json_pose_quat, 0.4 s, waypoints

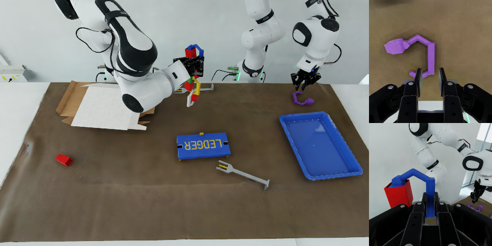R 374 38 347, -77 62 -14, 61 78 12, 14. L 262 580 84, 1 11 -99, -10 -99 -11, 27. Camera 1041 -46 876, -58 3 -82, 2 100 2
{"right": {"position": [0.374, 0.038, 0.347], "rotation": [0.602, -0.207, -0.727, -0.257], "gripper": 0.014}, "left": {"position": [0.262, 0.580, 0.084], "rotation": [0.054, -0.997, 0.051, -0.004], "gripper": 0.027}}

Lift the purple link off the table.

{"right": {"position": [0.377, 0.035, 0.344], "rotation": [0.607, -0.203, -0.725, -0.255], "gripper": 0.000}, "left": {"position": [0.261, 0.586, 0.015], "rotation": [0.053, -0.997, 0.051, -0.002], "gripper": 0.028}}
